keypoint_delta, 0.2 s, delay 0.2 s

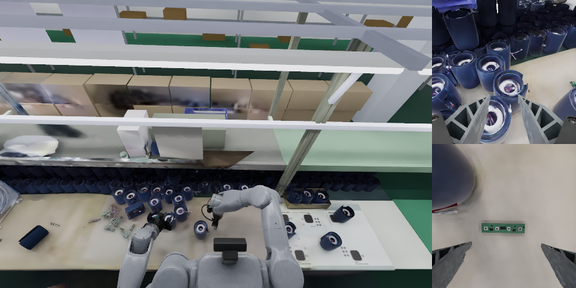R 48 1246 480, 0 100 -1, 31 1 95, 82. L -250 1104 444, 28 60 75, 93 1 -36, 34. Camera 1314, 2 72 69, 100 -3 0

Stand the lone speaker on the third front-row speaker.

R500500500500500500500500500 L549512486506503494498505499
